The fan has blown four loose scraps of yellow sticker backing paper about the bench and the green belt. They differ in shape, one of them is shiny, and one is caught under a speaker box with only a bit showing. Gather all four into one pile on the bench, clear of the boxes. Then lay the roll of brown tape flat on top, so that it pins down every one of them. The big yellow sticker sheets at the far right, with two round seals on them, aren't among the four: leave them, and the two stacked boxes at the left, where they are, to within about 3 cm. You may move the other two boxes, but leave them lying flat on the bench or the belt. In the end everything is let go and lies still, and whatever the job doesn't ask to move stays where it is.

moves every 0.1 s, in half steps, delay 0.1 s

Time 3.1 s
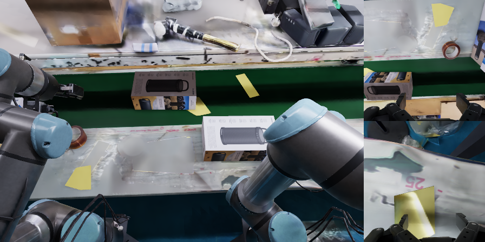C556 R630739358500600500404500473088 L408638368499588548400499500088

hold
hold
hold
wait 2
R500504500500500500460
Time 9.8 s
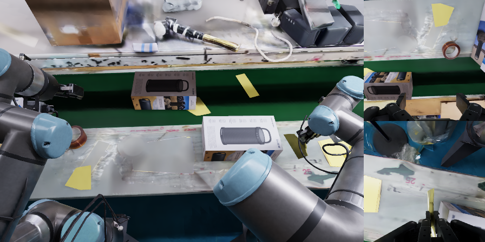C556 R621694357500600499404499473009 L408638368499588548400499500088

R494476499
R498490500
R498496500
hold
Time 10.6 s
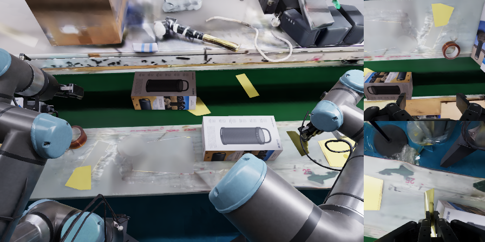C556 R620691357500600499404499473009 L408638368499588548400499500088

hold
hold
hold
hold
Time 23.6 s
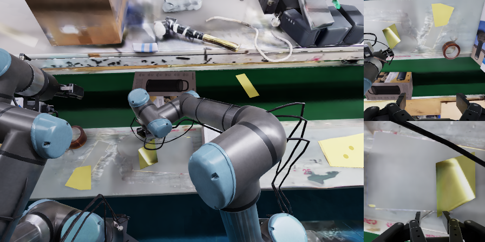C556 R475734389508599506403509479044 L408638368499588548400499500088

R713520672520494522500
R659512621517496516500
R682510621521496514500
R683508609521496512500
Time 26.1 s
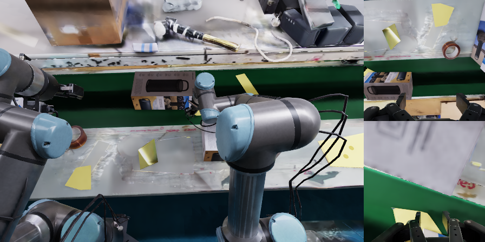C556 R519737420495598519409504458044 L408638368499588548400499500088

R523510514491428485500
R525510514491422485500
R527510517489418485500
R527510517489416485500
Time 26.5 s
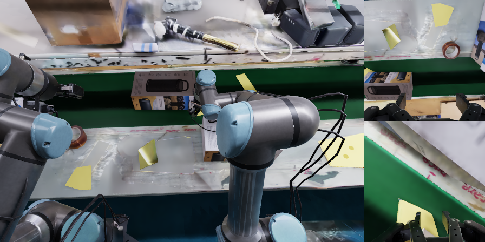C556 R522738422497599515429508430044 L408638368499588548400499500088

R529510517489414487500
R529508515489414487500
R529508515489416489500
R527508513489416489500
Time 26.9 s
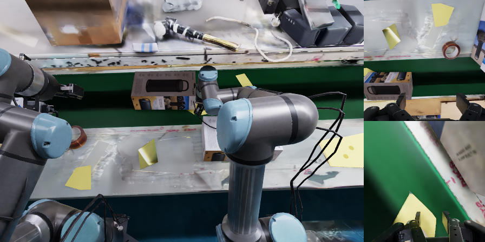C556 R525738424498599510455508411044 L408638368499588548400499500088

R527508513489420491500
R525508510489424493500
R525506510490428495500
R523506508490434495500
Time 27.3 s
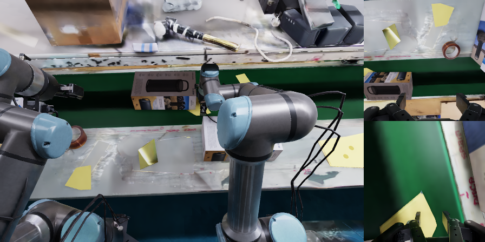C556 R529739426499600505491504401044 L408638368499588548400499500088

R519506508492442497500
R518506506492452497500
R514506505494462497500
R510506503494472499500
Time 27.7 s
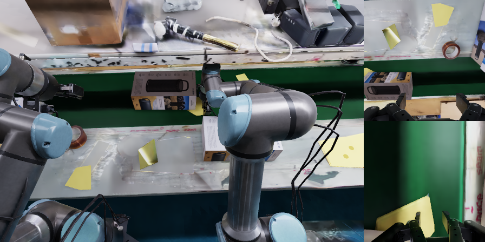C556 R531739427500600501514501401044 L408638368499588548400499500088

R508504503496482500500
R506504503498490500500
R504504500
R502504500
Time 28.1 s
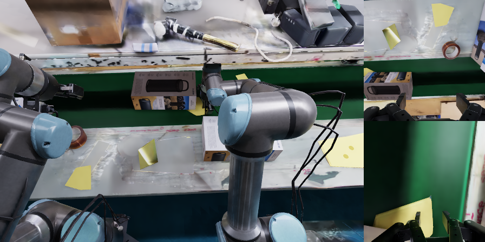C556 R531739427500600500522500402044 L408638368499588548400499500088

R502504500
R500504500
hold
hold
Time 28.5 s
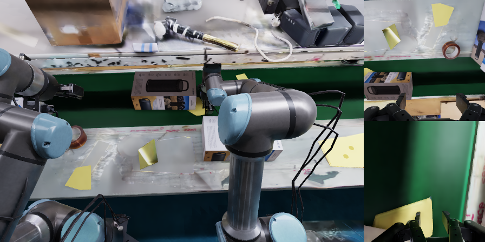C556 R532740427500600500522500402044 L408638368499588548400499500088

L502504504
L508512519
L516528542504502500500
L528548567504504498500
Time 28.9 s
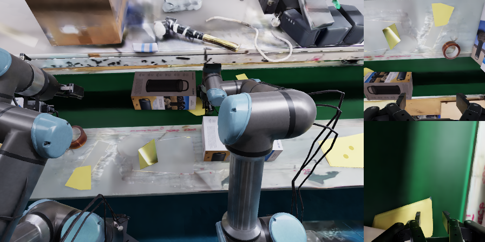C556 R532740427500600500522500402044 L408639369499588548400499500088

L538568590508506499500
L548588607508506499500
L558606616510508497500
L563624620512508497500
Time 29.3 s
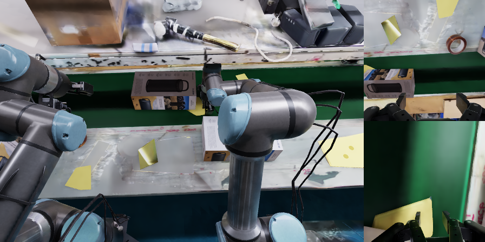C556 R532740427500600500522500402044 L413647380501586551400500502088

L563636618512510497500
L564646610514510497500
L561650598514510497500
L559650582514510497500
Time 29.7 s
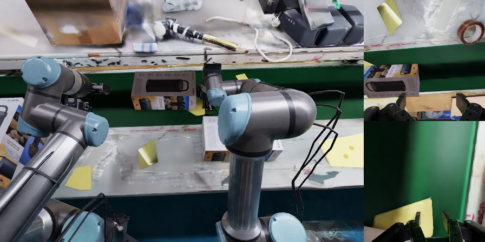C556 R532740427500600500522500402044 L420664394504583555400501506088

L552646565514510497500
L546636550512510497500
L539622536510508497500
L532606525510508497500
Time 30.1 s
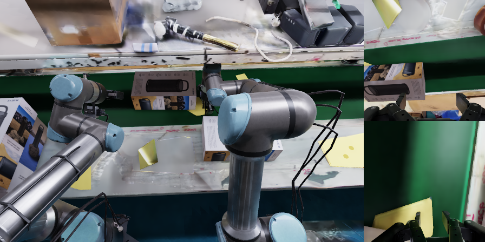C556 R532740427500600500522500402044 L426681402507580560400501510088

L525586514508506497500
L517562508506504499500
L512540503
L506524501
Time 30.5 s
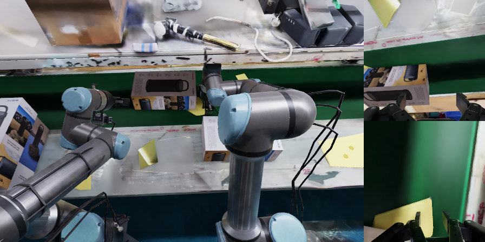C556 R532740427500600500522500402044 L429690404509578562401502512088

L504512500
L502506500
hold
hold
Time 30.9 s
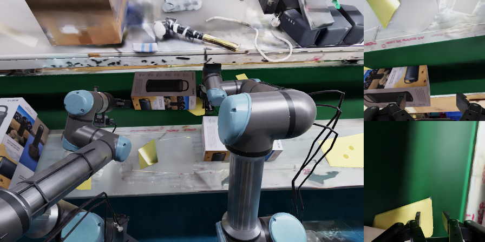C556 R532740427500600500522500402044 L430691404509577563401502512088

L505504513502502500500
L518508546506504499500
L536516592512508497500
L553528638520512496500
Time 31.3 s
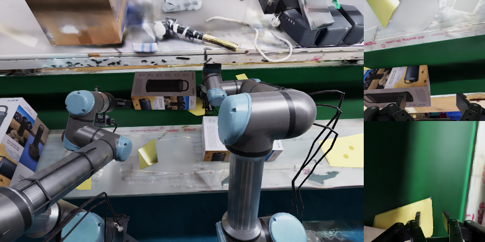C556 R532740427500600500522500402044 L431692407510577563401502513088

L566548675526514496500
L571570689530516497500
L567588687530516499500
L557594662528514499500
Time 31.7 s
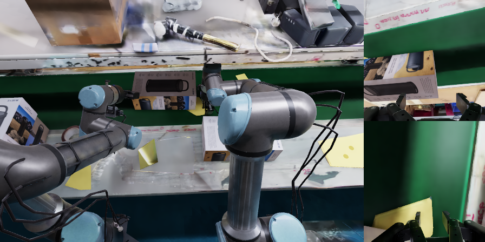C556 R532740427500600500522500402044 L439698428515569571402502519088

L543582622522510500500
L527558581516508499500
L516536546510504499500
L508518525
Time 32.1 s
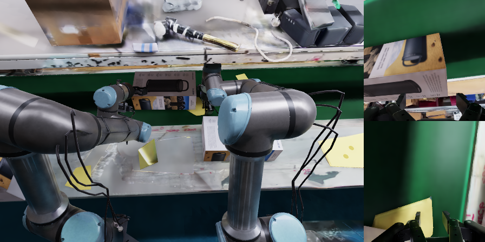C556 R532740427500600500522500402044 L444708442518563576403500524088

L503508512
L501502506
hold
hold
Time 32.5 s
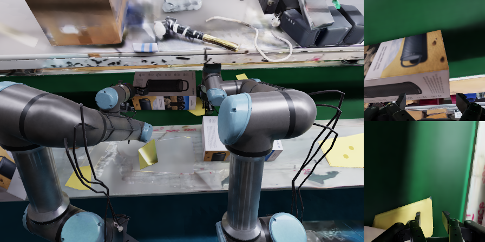C556 R532740427500600500522500402044 L444709443519562576403500524088

hold
hold
hold
R502504500500498500488 L498502502500500500460
R502508502500498500488 L498506502500500502460
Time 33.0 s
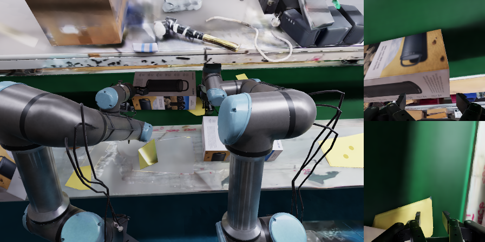C556 R532740427500600500522500402044 L444709443519562577403500524088

R502512502500498500488 L498510504500500502460
R502516502 L498512504
R502520502498498500495 L497512506500500500470
R502520500 L495512506500500500484
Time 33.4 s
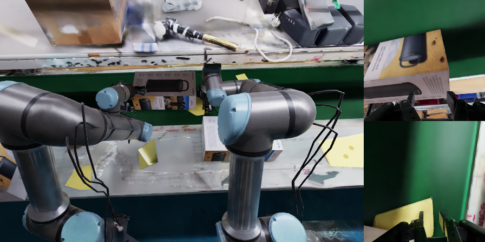C556 R532741428500600500523500403032 L444710444519562576403499524048

R502518500 L498512504
R502516502 L498510504
R502514502 L498510504
R502514502 L498508504
